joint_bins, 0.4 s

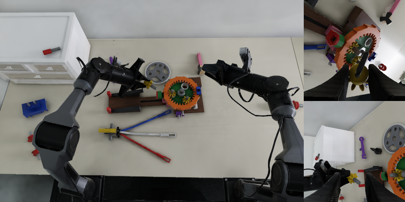R joints -4 86 -61 75 56 -24, 383 -151 294, 52 75 -41, -4 -45 -89, 28. L joints -12 106 -80 -48 58 -30, 385 74 196, 15 -67 -73, 62 -51 60, 21. Camera -11 4 989, 37 5 -93, 2 -100 -4

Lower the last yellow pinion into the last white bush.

128 128 128 128 128 128 73 117 141 115 93 128 94 0
